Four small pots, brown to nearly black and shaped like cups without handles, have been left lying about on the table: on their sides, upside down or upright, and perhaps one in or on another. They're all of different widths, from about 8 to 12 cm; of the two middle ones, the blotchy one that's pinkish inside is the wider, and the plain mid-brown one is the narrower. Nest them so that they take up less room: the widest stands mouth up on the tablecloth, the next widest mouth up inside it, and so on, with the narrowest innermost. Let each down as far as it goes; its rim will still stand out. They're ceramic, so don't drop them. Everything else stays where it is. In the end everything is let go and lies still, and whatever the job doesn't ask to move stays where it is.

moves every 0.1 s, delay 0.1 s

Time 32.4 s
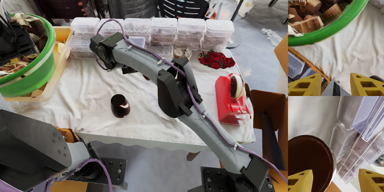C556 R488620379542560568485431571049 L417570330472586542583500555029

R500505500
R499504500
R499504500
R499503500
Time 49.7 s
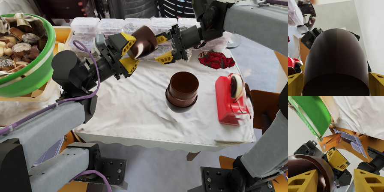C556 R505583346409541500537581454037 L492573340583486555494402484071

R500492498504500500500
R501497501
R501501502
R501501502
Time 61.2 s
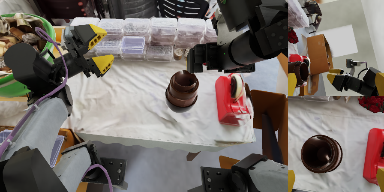C556 R543579328496580560600503502092 L474567336584493553503402483088

hold
hold
hold
hold
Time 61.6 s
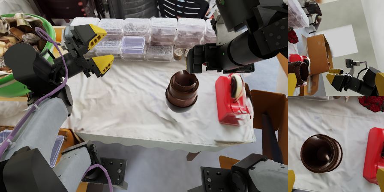C556 R543579328496581559600503502092 L474567336584493553503402483088

hold
hold
hold
hold
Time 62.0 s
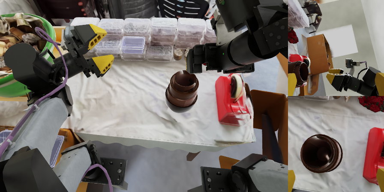C556 R543579328496581559600503502092 L474567336584493553503402483088

hold
hold
hold
hold
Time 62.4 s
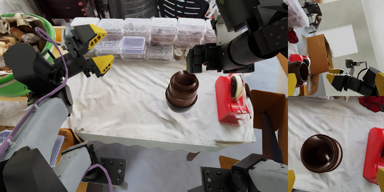C556 R543579328496581559600503502092 L474567336584493553503402483088

hold
hold
hold
hold
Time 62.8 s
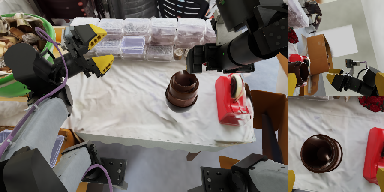C556 R543579328496581559600503502092 L474567336584493553503402483088

done
